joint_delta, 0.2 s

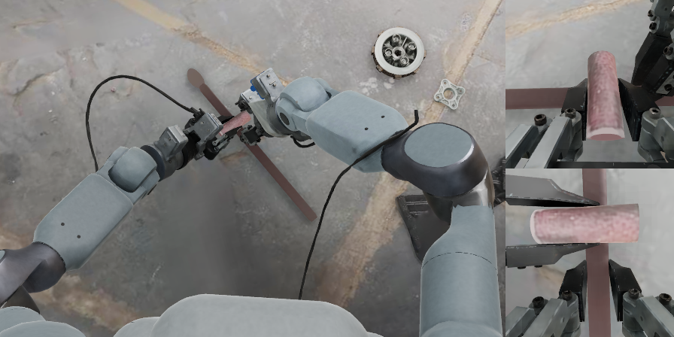R joints -5 83 -87 45 95 -30 -9, 468 45 15, 1 36 -93, 66 -70 -27, 20. L joints 46 -61 23 -60 -26 -2 17, 491 72 36, 53 -60 -60, -74 -67 0, 26. Camera 104 8 1442, 20 1 -98, 6 -100 0

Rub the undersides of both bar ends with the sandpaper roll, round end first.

R500500499499500499504480 L494501499517498498507474
